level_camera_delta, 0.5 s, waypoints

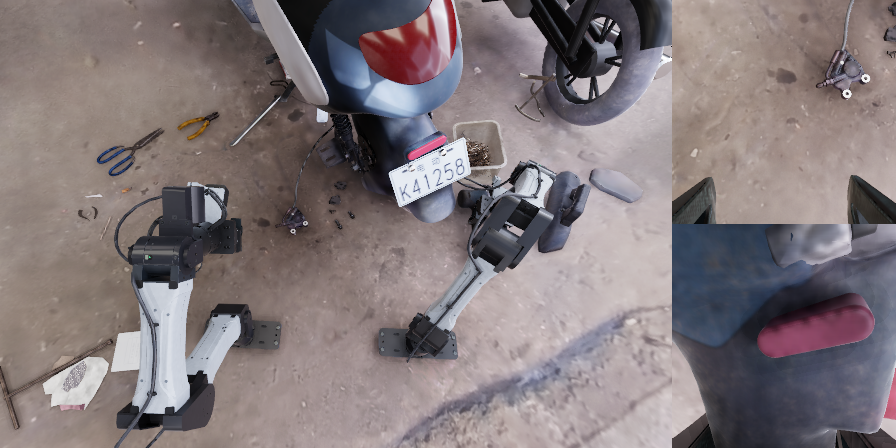R 419 910 464, -25 97 3, 92 25 -30, 47. L -247 664 325, 2 82 57, 100 0 -3, 66. Camera 951, -1 89 45, 100 1 0

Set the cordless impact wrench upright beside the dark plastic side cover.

R501532494494500501456 L500500500500500500499
